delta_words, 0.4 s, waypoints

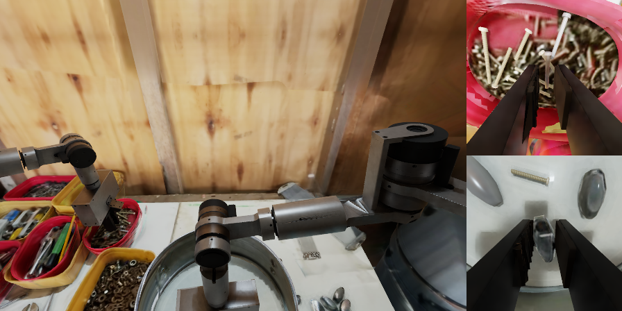R -31 587 182, 0 100 0, 99 0 13, 21. L -386 570 455, 0 100 0, 5 0 -100, 15. Base. Camera 638, 0 57 82, 100 1 0

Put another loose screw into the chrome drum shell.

R right 0 close 21 L right 1 down 9 near 2 tipaway 0 close 1
